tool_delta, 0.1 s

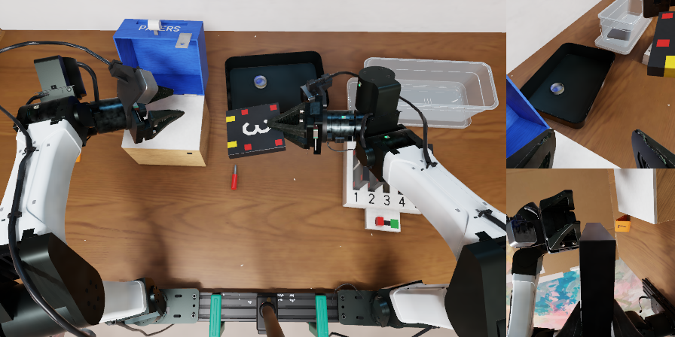R 39 543 268, -98 16 8, 15 97 -19, 14. L -156 545 316, 82 39 42, 45 1 -89, 49. Camera 786, 0 95 32, 100 0 0

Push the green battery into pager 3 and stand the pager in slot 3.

R496482468490507475486 L526471494516492482501
